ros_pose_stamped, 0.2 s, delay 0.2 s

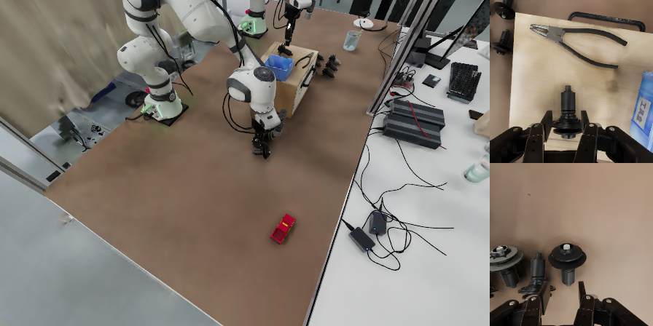R 572 -551 87, 0 0 -100, 22 -98 0, 42. L 463 -29 282, 0 0 -100, 20 -98 0, 42. Camera 845 -1142 858, -29 49 -82, 87 49 -2
right_pose: {position: {x: 0.5716, y: -0.5510, z: 0.0867}, orientation: {x: -0.994, y: -0.111, z: 0.002, w: 0.002}}
right_gripper: {position: 0.0417}
left_pose: {position: {x: 0.4633, y: -0.0290, z: 0.2821}, orientation: {x: -0.995, y: -0.102, z: 0.002, w: 0.001}}
left_gripper: {position: 0.0421}

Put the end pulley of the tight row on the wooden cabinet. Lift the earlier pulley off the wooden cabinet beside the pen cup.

right_pose: {position: {x: 0.5785, y: -0.5513, z: 0.0326}, orientation: {x: -0.994, y: -0.111, z: -0.005, w: -0.003}}
right_gripper: {position: 0.0424}
left_pose: {position: {x: 0.4668, y: -0.0298, z: 0.2357}, orientation: {x: -0.994, y: -0.110, z: -0.003, w: -0.003}}
left_gripper: {position: 0.0419}
